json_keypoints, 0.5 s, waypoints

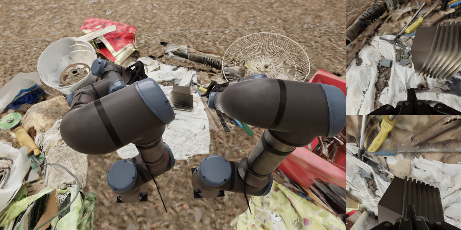R 422 -203 108, 29 69 -67, -91 -1 -41, 0. L 481 66 151, 25 -63 -73, -97 -15 -20, 0. Camera -188 -23 984, 50 -1 -87, -6 -100 -2
{"right": {"points": [386.9, -285.8, 188.1, 430.8, -203.2, 112.2, 412.3, -203.4, 104.0]}, "left": {"points": [451.4, 142.1, 239.4, 471.4, 64.8, 149.3, 491.1, 67.8, 153.4]}}

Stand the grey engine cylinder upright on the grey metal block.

{"right": {"points": [392.9, -284.7, 163.5, 436.6, -197.7, 92.6, 418.1, -196.7, 85.2]}, "left": {"points": [439.0, 123.7, 210.3, 455.3, 42.4, 123.0, 474.6, 43.1, 128.3]}}
